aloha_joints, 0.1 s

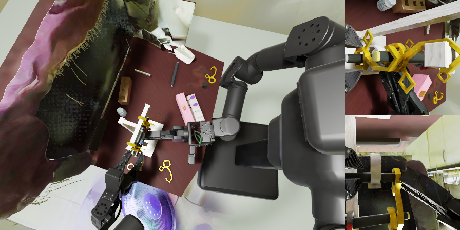R joints -23 -19 81 -106 57 70 -9, 472 42 140, 98 21 -4, 5 -6 100, 14. L joints -63 46 -70 -73 33 0 -72, 495 121 144, -13 -79 -61, -99 17 -1, 34. Camera 348 126 859, 4 -25 -97, -99 -17 0
[-1.094, 0.802, -1.219, -1.277, 0.573, 0.007, -1.258, 0.32, -0.394, -0.332, 1.422, -1.851, 1.002, 1.222, -0.153, 0.13]

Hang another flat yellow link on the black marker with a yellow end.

[-1.092, 0.796, -1.222, -1.265, 0.570, -0.001, -1.260, 0.00, -0.416, -0.338, 1.449, -1.849, 1.021, 1.238, -0.117, 0.00]
